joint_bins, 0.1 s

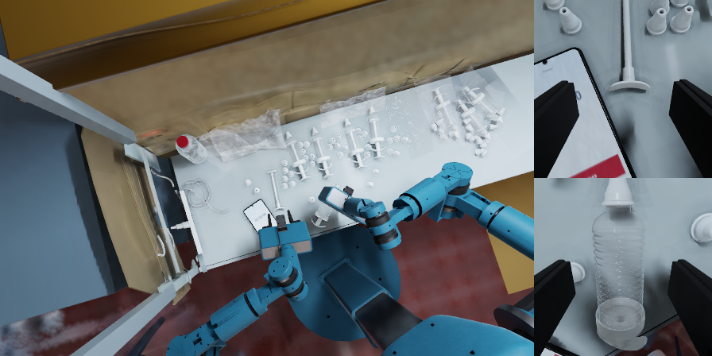R joints 140 -97 20 93 41 -108 -34, 391 -86 61, 13 6 -99, -90 -42 -14, 57. L joints 25 82 0 -99 148 -77 110, 454 81 65, 53 -24 -82, -42 -91 0, 55. Camera 495 94 1154, 7 -5 -100, -57 -82 0

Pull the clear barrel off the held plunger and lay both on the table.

132 128 132 133 132 120 130 254 123 126 126 119 122 121 124 254
